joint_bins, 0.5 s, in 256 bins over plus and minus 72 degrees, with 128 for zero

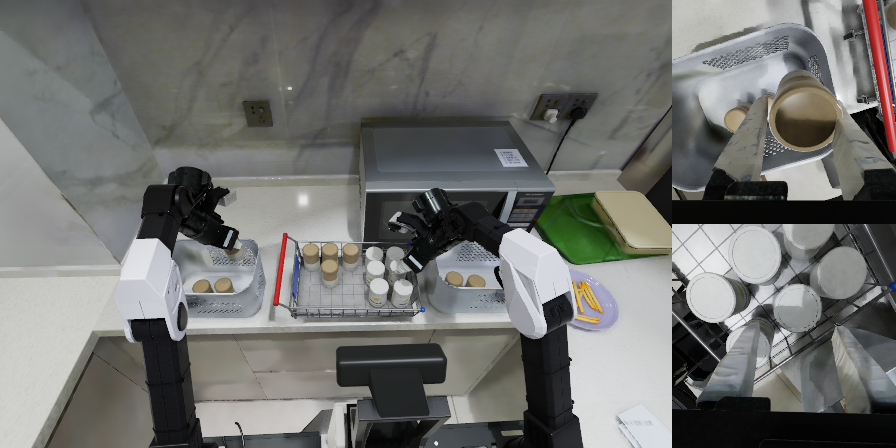R joints 22 124 -109 53 12 -25, 401 -122 171, 28 33 -90, 76 -65 0, 60. L joints 2 126 -131 73 -14 21, 418 315 242, 40 -18 -90, -39 -92 1, 46. Camera -94 66 835, 69 -1 -73, -3 -100 -1

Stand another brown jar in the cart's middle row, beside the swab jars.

93 138 113 158 152 49 152 94 129 125 130 132 121 75
